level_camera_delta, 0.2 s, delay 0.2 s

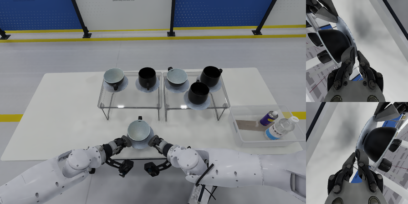R -18 712 273, -58 59 56, -51 -80 31, 6. L -132 711 270, 59 59 55, -51 80 -31, 6. Camera 780, -2 82 57, 100 2 0

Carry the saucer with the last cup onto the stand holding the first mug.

R469433501501500501494 L474433503502501499494
